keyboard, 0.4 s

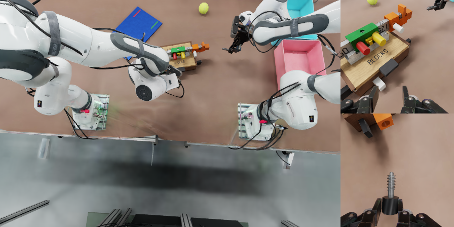R 379 918 603, -21 98 -6, 23 11 97, 27. L 29 895 412, 37 74 56, 84 0 -55, 40. Camera 1035, 0 98 22, 100 0 0

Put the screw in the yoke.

R> a35 r13 w15 i4 q12 j1 x27
